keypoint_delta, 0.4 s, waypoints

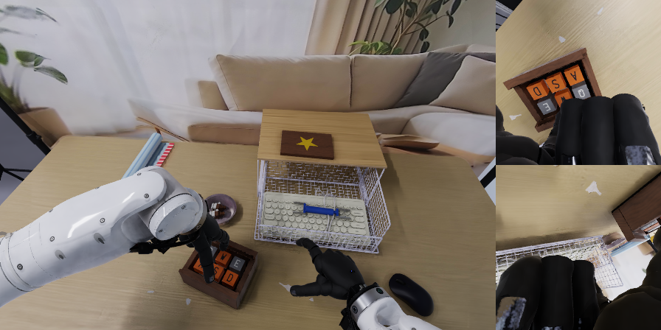R 134 638 265, -79 58 18, -21 1 -98, 90, tips -37 -89 213, -21 -207 211, -20 -127 106, -7 -125 94, 13 -116 90. L -110 578 270, -2 83 -56, 12 55 82, 90, tips -58 97 206, -41 218 207, -19 130 106, -5 129 94, 12 123 88. Camera 719, 0 72 70, 100 1 0

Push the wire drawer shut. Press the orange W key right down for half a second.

R524511488515498520485490520t500500500i500500500r500500500 L502500498501503504499497496t500500500i500500500
